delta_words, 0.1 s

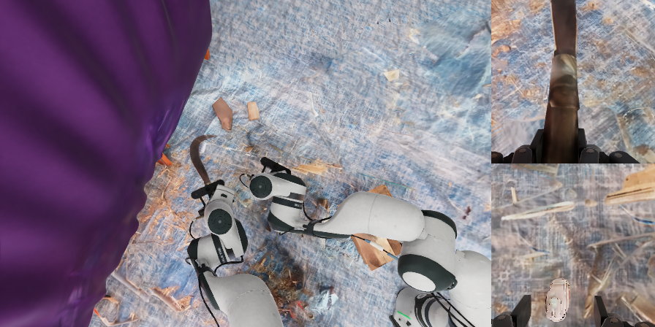R 101 1187 244, 15 96 22, 87 -2 -49, 63. L -114 1149 163, -13 95 29, 90 0 43, 35. Camera 1258, 0 96 27, 100 0 0

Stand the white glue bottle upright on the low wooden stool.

R left 4 down 16 away 5 tipaway 1 ccw 1 tipleft 2 close 1 L right 0 close 35
